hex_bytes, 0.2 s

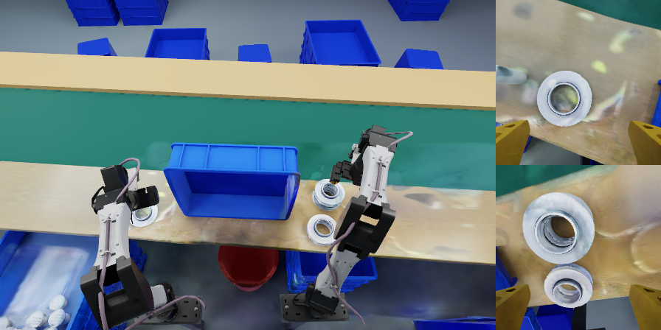R 338 809 472, -5 100 7, 95 7 -30, 82. L -374 826 430, -13 86 50, 96 -1 27, 83. Camera 974, 0 82 57, 100 1 0

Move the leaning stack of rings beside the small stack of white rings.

7518C66F98768AE82A20D7C87A196684D7F279F20D
